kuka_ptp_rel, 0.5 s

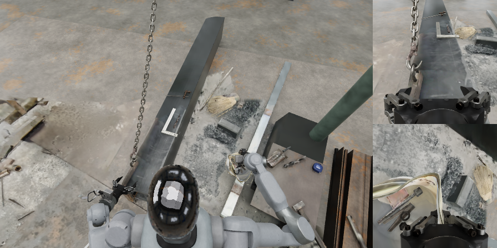R joints -43 27 12 112 -30 -25 -65, 522 -349 149, 56 4 -83, 83 4 56, 9. L joints 108 -82 -74 -137 -13 35 45, 303 331 156, 79 -21 -57, -25 -97 1, 97. Camera -105 -39 1382, 56 3 -82, 6 -100 0

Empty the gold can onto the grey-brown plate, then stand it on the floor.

R: PTP_REL {A1 -8.47, A2 -4.14, A3 15.85, A4 -2.15, A5 6.83, A6 1.13, A7 5.94}
R: GRIP(0.0)
